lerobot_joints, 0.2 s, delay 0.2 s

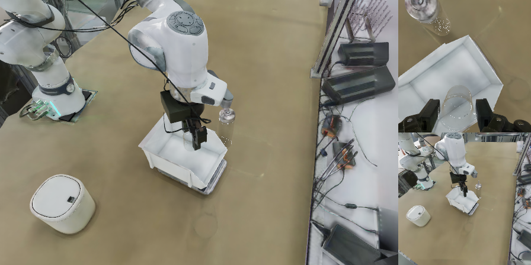R joints -6 15 -8 -106 2 122 -59, 605 -145 200, 0 0 -100, 71 -71 0, 51. Camera 779 -587 836, -20 58 -79, 95 31 -1
{"j1.pos": -6.4, "j2.pos": 15.3, "j3.pos": -7.6, "j4.pos": -106.4, "j5.pos": 2.2, "j6.pos": 121.8, "j7.pos": -58.9, "grip.pos": 79}

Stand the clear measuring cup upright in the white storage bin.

{"j1.pos": -6.0, "j2.pos": 22.0, "j3.pos": -7.0, "j4.pos": -106.5, "j5.pos": 3.1, "j6.pos": 128.8, "j7.pos": -58.4, "grip.pos": 16}
